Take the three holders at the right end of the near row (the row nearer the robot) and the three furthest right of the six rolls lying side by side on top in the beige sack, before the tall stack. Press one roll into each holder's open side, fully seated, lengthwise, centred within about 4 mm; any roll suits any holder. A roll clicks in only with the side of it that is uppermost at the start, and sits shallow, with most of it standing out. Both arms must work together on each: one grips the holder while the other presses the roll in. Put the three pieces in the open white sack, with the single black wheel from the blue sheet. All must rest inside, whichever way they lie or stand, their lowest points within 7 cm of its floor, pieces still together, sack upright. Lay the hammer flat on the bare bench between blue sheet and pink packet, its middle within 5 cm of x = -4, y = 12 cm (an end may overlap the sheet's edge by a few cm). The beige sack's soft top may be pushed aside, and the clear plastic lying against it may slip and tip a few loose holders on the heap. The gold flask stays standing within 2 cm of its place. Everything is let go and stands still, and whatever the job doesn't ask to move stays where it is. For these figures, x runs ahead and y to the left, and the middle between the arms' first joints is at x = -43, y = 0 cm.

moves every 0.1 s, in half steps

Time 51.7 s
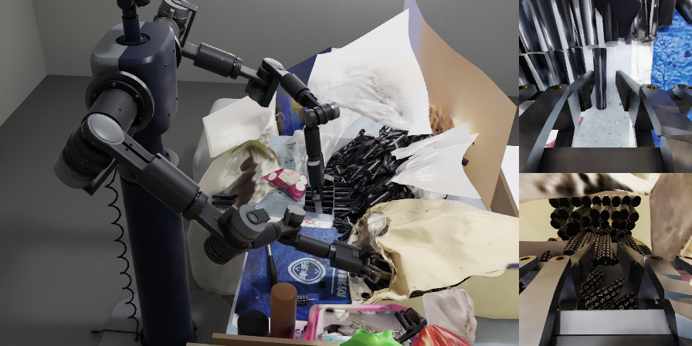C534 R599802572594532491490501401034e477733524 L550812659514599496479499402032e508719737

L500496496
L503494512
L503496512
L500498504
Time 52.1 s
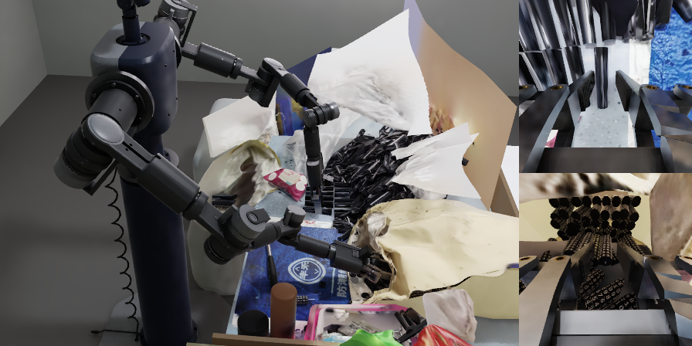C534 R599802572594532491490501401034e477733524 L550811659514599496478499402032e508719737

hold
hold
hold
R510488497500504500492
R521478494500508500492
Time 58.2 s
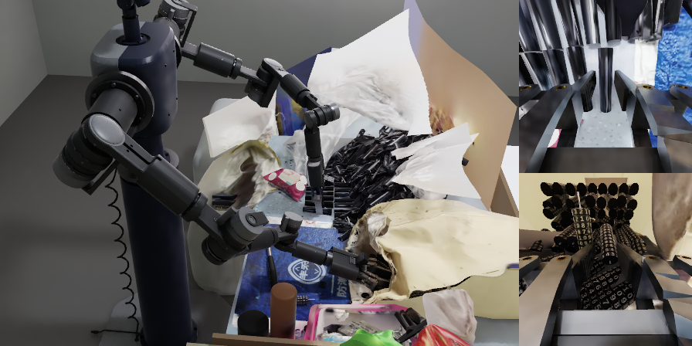C534 R598807571594531489488501401032e476736527 L550813661514599496479499402028e508720737

R500500496500500500495 L500502500500500500495
R500500496500500500495 L500502500500500500495
R500500496500500500495 L500500500500500500495
R500500498500500500495 L500500500500500500495
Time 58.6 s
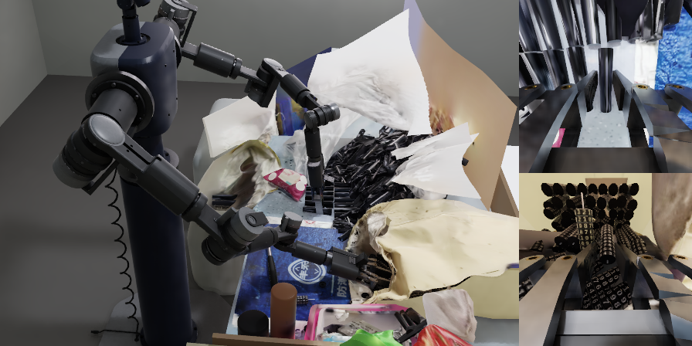C534 R598807571595531489488502401026e476736526 L551813661514599496479499402022e508720737

R500502500500500500495 L500502500500500500495
R500502498500500500495 L500500500500500500495
R500500500500500500495 L500500500500500500495
R502500500500500500495 L500502500500500500495
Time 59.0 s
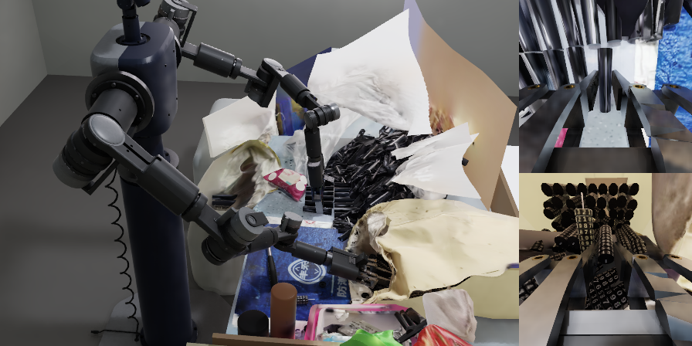C534 R598807571595531489488502401021e476736526 L551813661514599496479499402019e508720737

R500500500500500500495 L500500500500500500507
R500500500500500500495
R500500500500500500495
R496488496500500500506 L500480498
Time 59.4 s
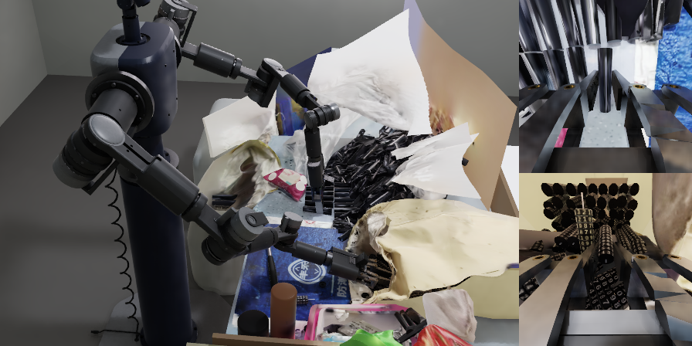C534 R597807571594531489488502401021e476736526 L550813661513599496479499402019e508720737

R489476493 L500460496
R473472495 L496454484500496504500
R460474498 L495450474501492508500
R438474505 L489446449500484518500
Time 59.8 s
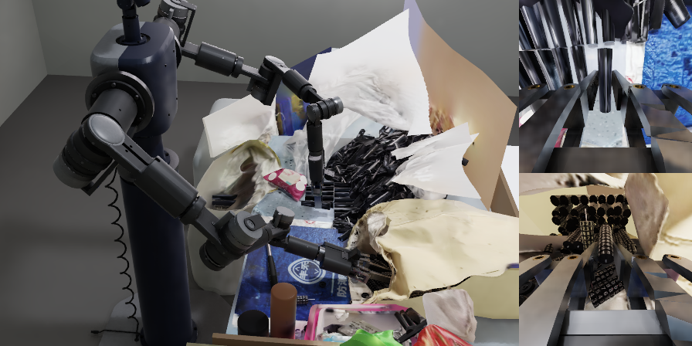C534 R590801571595531489488502401021e475735519 L548805658507600498484499401019e510715732

R420472508 L482442429501476526500
R406474522501496506500 L479442420501476524500
R395476535501492510500 L479446420500478522500
R392476542499490514500 L484464427502486516500
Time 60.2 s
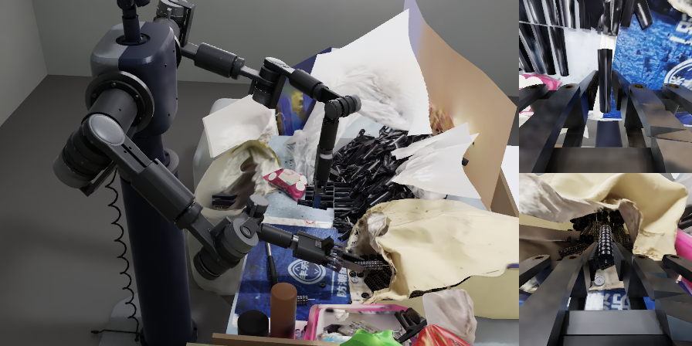C534 R573796575594534491490502401021e472734512 L544795645491600499501499400019e510708714

R387478554502488518500 L486480429501494506500
R397488571502488520500e498504502 L488490443
R408502578500490522500e505512528 L489494455
R417516591503492524500 L493496477
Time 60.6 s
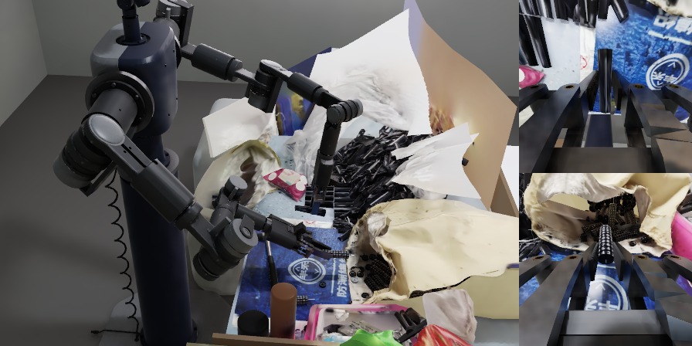C534 R548796589586550497498499400021e472734513 L541792633487599499504499400019e506704699

R425524608503492528500 L497498492
R430526614503494528500
R430528616501494528500 Le504486502
R449518610502494520500 Le504486502
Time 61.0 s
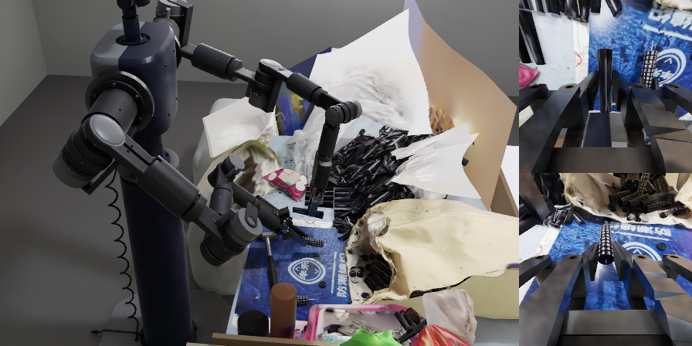C534 R534802611574567501502500400021e475738529 L540792631487599498503499400019e506703698

R471508604503496512500 L505498506
R485500590e505502584
R497494583
R504482558
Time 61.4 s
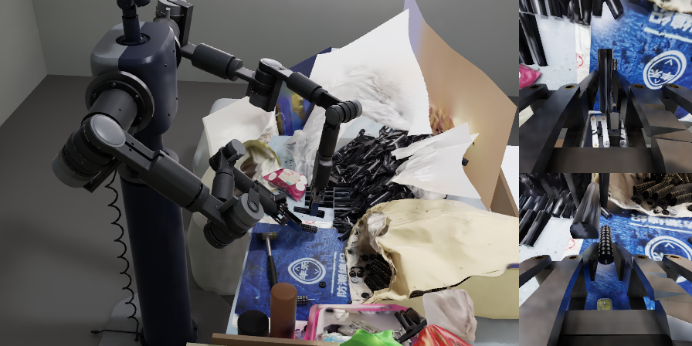C534 R532802628572570503503501400021e475739545 L541792631487599498503499400019e506703698

R506476534
R504484516
R502494504
hold
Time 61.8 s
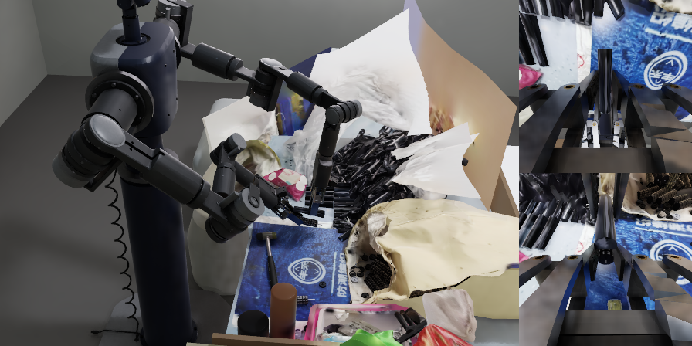C534 R532800631572570503503501400021e476738548 L541792632487599499503499400019e507702698

hold
R502494502
R506490503
R506488503
R504486500
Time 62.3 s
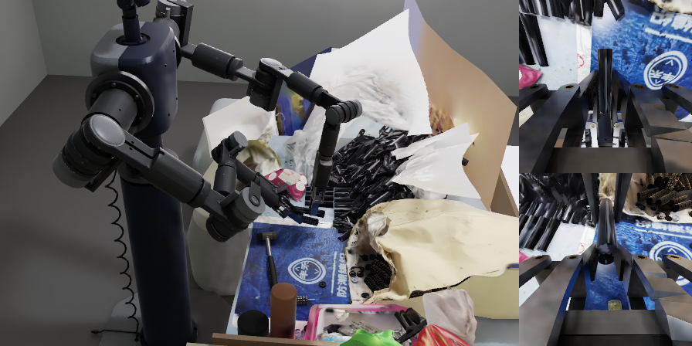C534 R533798632571570503503501400021e477737548 L541792632487599499503499400019e507702698

R504486500
R504486502
R504492502
Re494508501
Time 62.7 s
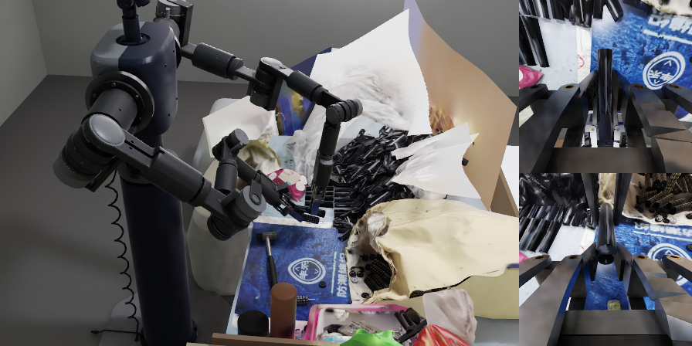C534 R534796631571570502503500400021e477736549 L541791632487599499503499400020e507702698

Re494508501
hold
hold
hold
R500494500
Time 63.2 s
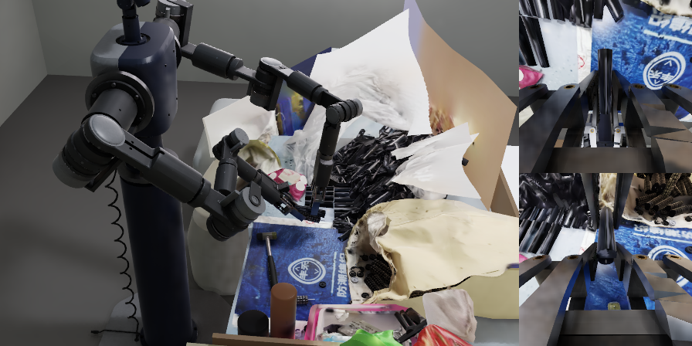C534 R534795631572570502503500400021e477737549 L541791632488599499503499400020e507702698

R502490500
R502490500
R502490500
R502492500
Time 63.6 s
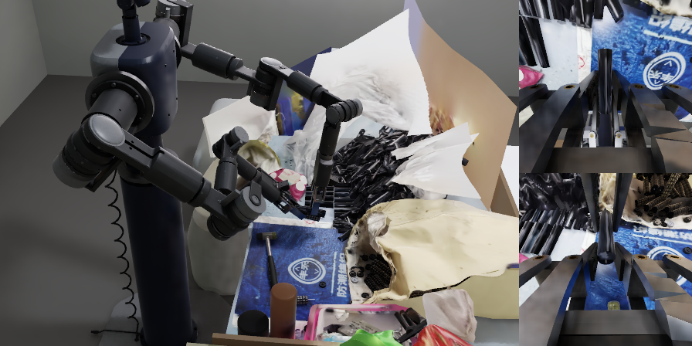C534 R534794631572570502503500400021e477736549 L542791632488599499503499400020e507702698

hold
hold
hold
R504498502
R508498501
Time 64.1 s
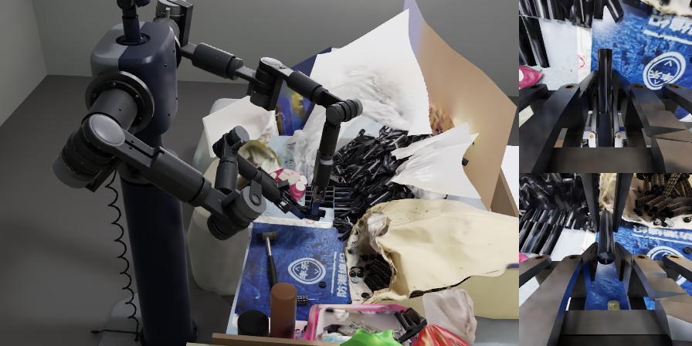C534 R534794632571570502503500400021e478736549 L542791632488599499503499400020e507702698

R508494499
R508488499
R508486499
R510488499
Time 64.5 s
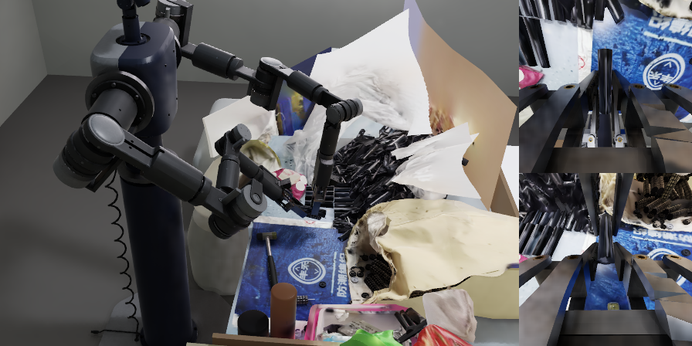C534 R535792632571571502503500400021e478735549 L542791632488599499504499400020e507702699

R506492501
R504496500
hold
hold
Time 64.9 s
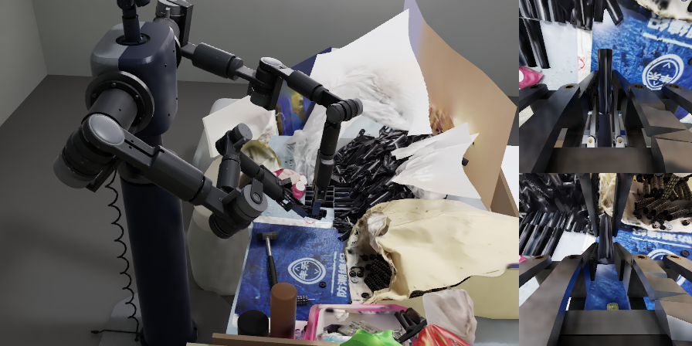C534 R535792631571571502503500400021e479735549 L542791632488599498504499400020e507702699

R502498500500500500517
R502498500500500500517
R502498500500500498513
hold
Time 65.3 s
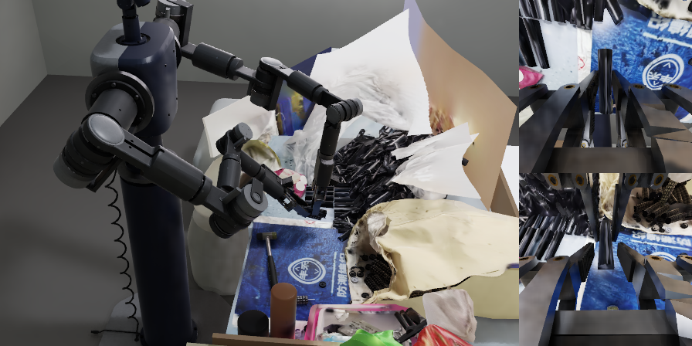C534 R537791631572570502503500400035e479734549 L542791632488599498504499400020e507702699

hold
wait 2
R480492500 L506478501
R460482500 L512458501
R464482486 L514450503
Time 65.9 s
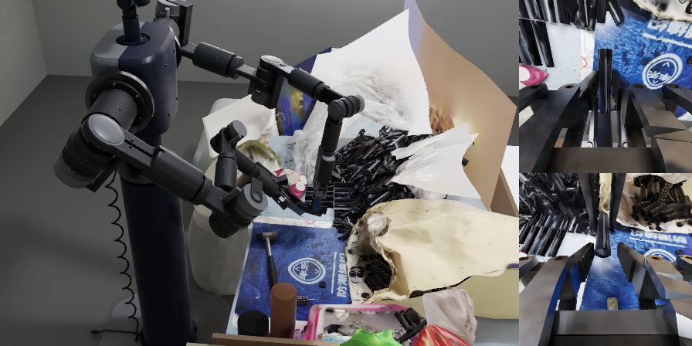C534 R532788632572570503503501400035e479734548 L543787633487599499504499400020e508700699

R473488471 L511448505
R495496438 L489464527500502502500
R517504410 L469478548501504506500
R535506396499504494500 L446490580503506510500
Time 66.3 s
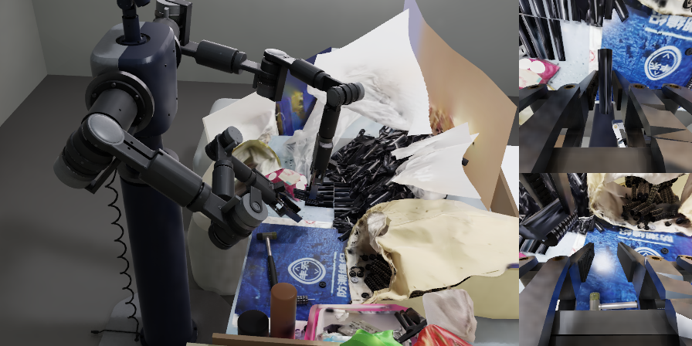C534 R531787618572569503504501400035e479734536 L538779639485599500501500400020e511698708

R547508394499508486500 L428498600503506512500e527518622
R563510393498510478500e497480418 L419502609503508512500e517522627
R575510392497510472500e494480424 L422502617505506510500
R581508389495510470500 L417500609503508512500
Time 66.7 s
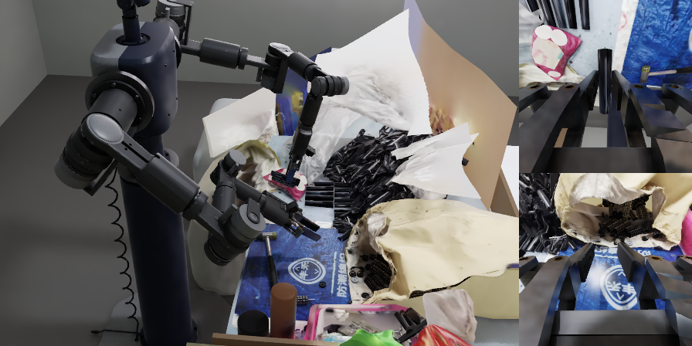C534 R545788597583555498497501400035e477731519 L520779661476597504495503400020e514703732

R579510389497512470500 L419500611503508512500
R583512407497512474500 L417502609503506512500
R588514422495510476500 L415504608503506512500
R598512455496506482500 L416520595503504510500
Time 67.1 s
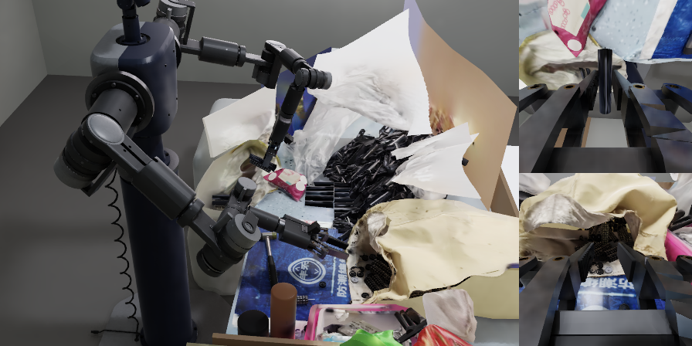C534 R565790580592538491490501400035e474732512 L502780683469595508490505401020e510710753

R603514485497502488500 L413534586501504508500
R592510494499502490500 L407556574
R573508502499502494500 L406572562
R549514503 L415584549
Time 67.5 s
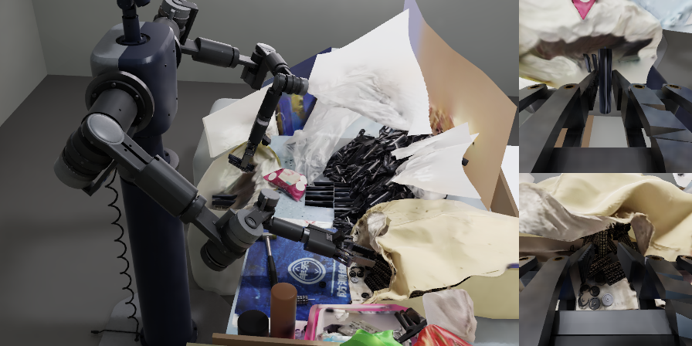C534 R581793579594533490489500401035e476732517 L486789696467594508488504401020e503718767

R534520498 L426592540
R516512498 L443598530502500500500e445564530
L458602523500500498500e446562522
L463608514500500498500
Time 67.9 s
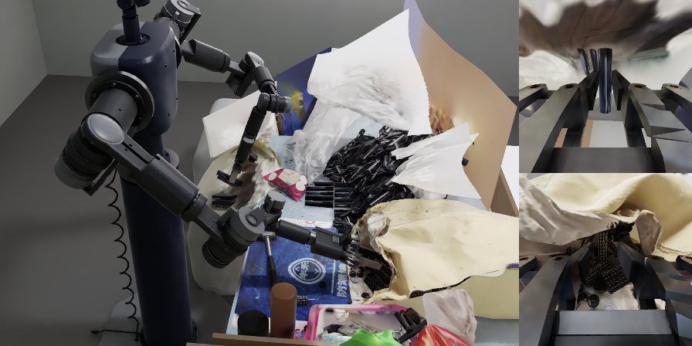C534 R586795578594532489489500401035e477732520 L474813702469595508489504401020e491731774

L473608513500498496500
L479592512
L483574510500500498500
L487560507
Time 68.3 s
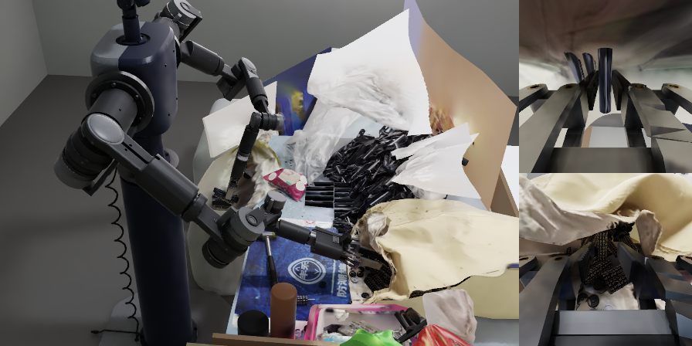C534 R586795578594532489489500401035e477732520 L471831704471595507489504401020e484738776

L489552507500500498500
L492544505500500496500e474522503
L492538505e476522503
L492522501
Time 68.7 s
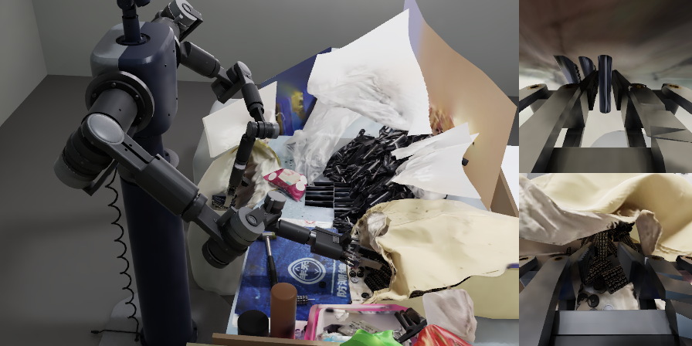C534 R586795578594532489489500401035e477732520 L469840706473596507489504401020e480741776

L498506500
hold
hold
hold
L500500500500500498514
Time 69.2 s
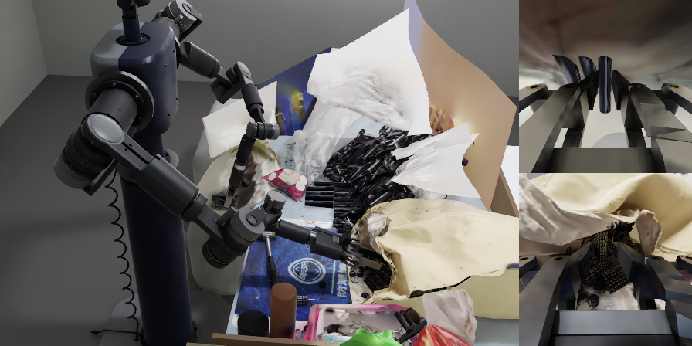C534 R586795578594532489489500401035e477732520 L469841706473596507489504401021e480742776

L500500500500500498513
L500500500500500500510
hold
hold
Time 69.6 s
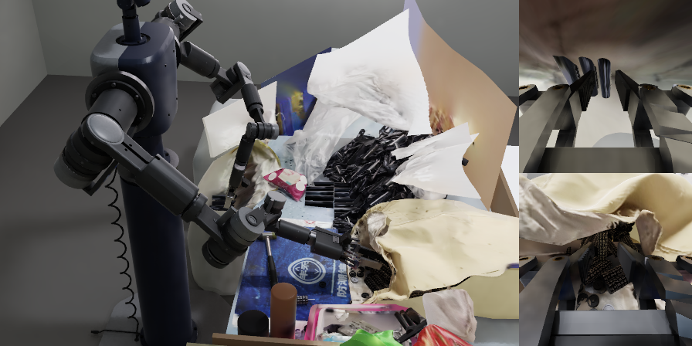C534 R586795578594532489489500401035e477733520 L469841706473596507489504401030e480741776

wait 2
R522500502499500492500 L502480500
R546500501498500484500 L504458498500500504500
R552504500498500484500 L514436495501500506500
R556506500496500484500 L521420492500500504500
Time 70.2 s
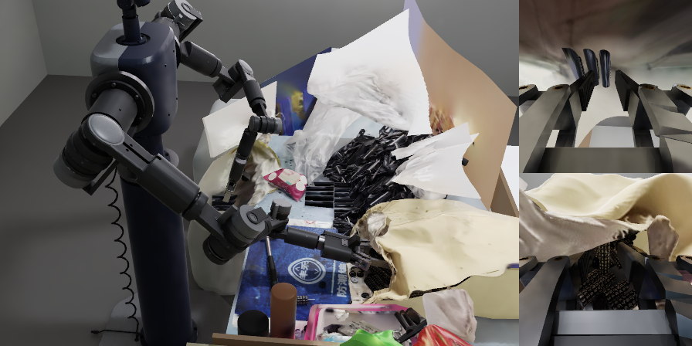C534 R595794578597521490489501401035e477735526 L469831705469595508489505401030e483739776

R544504501497500490500 L527418489500500504500
R530502503 L529420491
R528500497 L525440493500500502500
R528498497 L517462494e509496491
